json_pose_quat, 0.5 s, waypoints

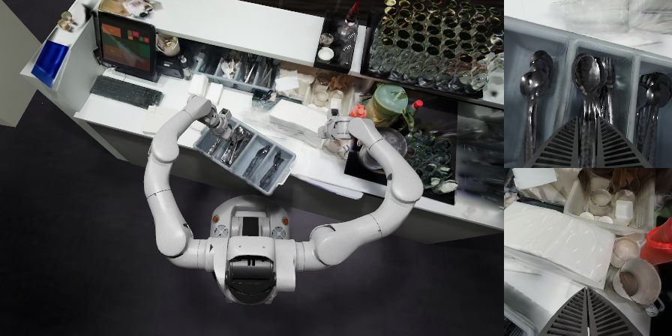R 610 -348 215, 43 0 -90, -1 -100 -1, 0. L 601 113 120, 9 -26 -96, -40 -89 20, 24. Camera -49 8 1393, 37 -1 -93, 2 -100 1
{"right": {"position": [0.610, -0.348, 0.215], "rotation": [0.002, -0.976, 0.006, -0.218], "gripper": 0.000}, "left": {"position": [0.601, 0.113, 0.120], "rotation": [0.117, 0.971, -0.198, 0.071], "gripper": 0.024}}

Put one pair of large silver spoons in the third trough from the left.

{"right": {"position": [0.608, -0.349, 0.212], "rotation": [0.001, -0.976, 0.006, -0.216]}, "left": {"position": [0.561, 0.127, 0.120], "rotation": [0.068, 0.973, -0.194, 0.103], "gripper": 0.025}}
